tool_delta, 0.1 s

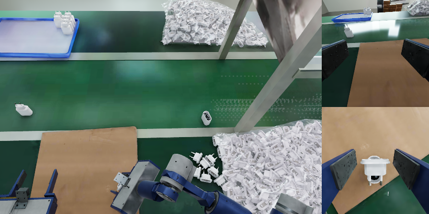R -115 772 167, -47 85 25, 47 1 88, 58. L -358 703 176, -6 37 93, 100 4 5, 86. Camera 842, 2 85 52, 100 -3 0

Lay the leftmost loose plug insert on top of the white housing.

R505500490500500500508 L500500500500500500500
